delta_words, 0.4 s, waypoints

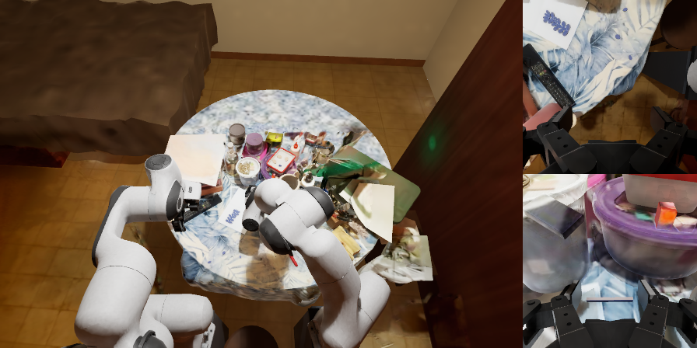R 2 1231 734, 13 54 83, 99 1 -16, 61. L -277 953 445, 0 100 -4, 3 -4 -100, 85. Camera 1250, 0 83 56, 100 0 0

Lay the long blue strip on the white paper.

R right 1 down 3 near 3 tipaway 0 open 1
